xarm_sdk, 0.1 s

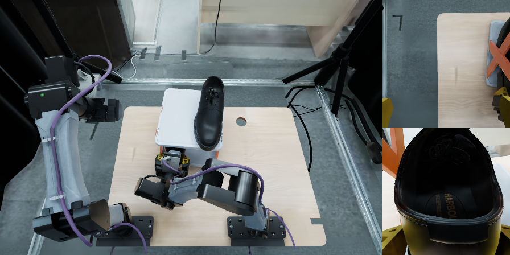R 240 63 82, 96 -13 -26, -14 -99 -3, 70. L 281 278 321, 48 0 -88, 0 -100 1, 93. Camera -110 5 892, 51 -1 -86, 0 -100 1
right.set_servo_cartesian([239.5, 62.9, 81.9, -172.5, -74.8, -15.6])
right.set_gripper_position(640)
left.set_servo_cartesian([281.3, 277.7, 321.0, 179.5, -28.5, 0.5])
left.set_gripper_position(850)

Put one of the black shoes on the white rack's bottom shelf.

right.set_servo_cartesian([247.0, 68.9, 71.1, -164.0, -74.0, -23.6])
right.set_gripper_position(267)
left.set_servo_cartesian([281.3, 277.7, 321.1, 179.5, -28.5, 0.4])
